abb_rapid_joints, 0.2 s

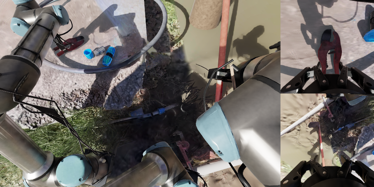R joints 44 -128 111 -96 -70 -41, 373 -286 613, 49 -2 -87, 3 100 -1, 88. L joints 107 -63 75 -103 -90 -117, 610 551 385, 0 0 -100, -71 -70 0, 70. Camera 100 -105 1033, 39 18 -90, 20 -97 -11
T_ROB_R: MoveAbsJ [43.7,-127.6,111.0,-96.0,-70.1,-40.6], vmax, fine, tool0;
T_ROB_R: g_MoveTo 87.6;
T_ROB_L: MoveAbsJ [107.5,-62.6,75.1,-102.8,-90.0,-117.2], vmax, fine, tool0;
T_ROB_L: g_MoveTo 70.4;

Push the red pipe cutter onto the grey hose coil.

T_ROB_L: MoveAbsJ [107.4,-62.5,75.7,-103.4,-89.9,-117.2], vmax, fine, tool0;
T_ROB_L: g_MoveTo 29.8;
